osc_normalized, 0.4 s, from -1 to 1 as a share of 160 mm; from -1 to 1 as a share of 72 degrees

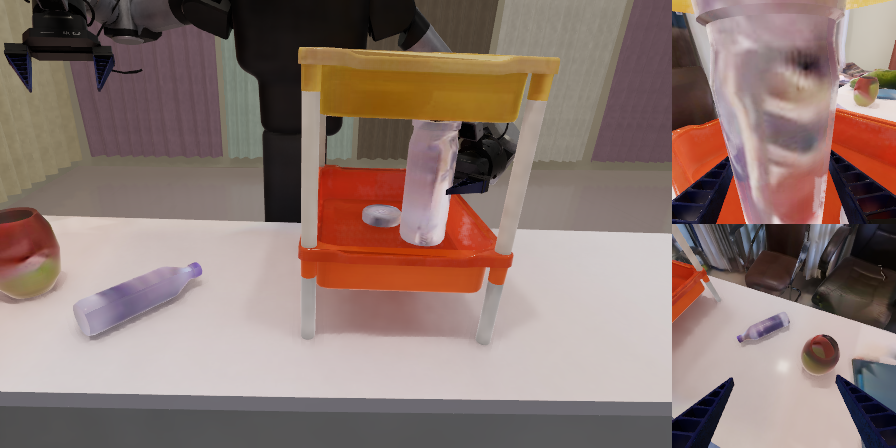R 334 -408 331, 71 32 -62, 40 -92 -1, 103. L 409 251 189, 68 -74 0, -74 -68 0, 85. Camera 1118 51 412, -92 4 -40, 3 100 4

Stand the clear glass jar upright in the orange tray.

[0.000, 0.000, 0.000, 0.000, 0.000, 0.000, -1.00, 0.002, 0.000, 0.005, 0.000, 0.000, 0.000, 0.04]
